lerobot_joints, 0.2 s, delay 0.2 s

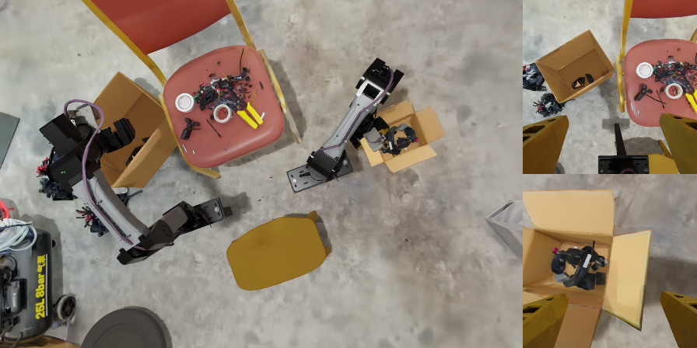R joints -55 163 59 6 33 117, 67 -481 192, -51 -22 -83, -22 97 -12, 94. L joints 13 77 99 -82 6 11, 280 273 773, 50 0 -87, 0 -100 0, 94. Camera -76 -195 1659, 11 12 -99, -34 -93 -16
{"right_j1.pos": -54.9, "right_j2.pos": 162.7, "right_j3.pos": 59.1, "right_j4.pos": 5.8, "right_j5.pos": 32.9, "right_j6.pos": 116.5, "right_grip.pos": 100, "left_j1.pos": 12.7, "left_j2.pos": 76.8, "left_j3.pos": 98.6, "left_j4.pos": -82.3, "left_j5.pos": 6.5, "left_j6.pos": 10.5, "left_grip.pos": 100}

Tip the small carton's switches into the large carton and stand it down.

{"right_j1.pos": -55.0, "right_j2.pos": 163.9, "right_j3.pos": 59.3, "right_j4.pos": 4.2, "right_j5.pos": 34.9, "right_j6.pos": 116.6, "right_grip.pos": 100, "left_j1.pos": 12.7, "left_j2.pos": 76.8, "left_j3.pos": 98.6, "left_j4.pos": -82.3, "left_j5.pos": 6.5, "left_j6.pos": 10.5, "left_grip.pos": 100}
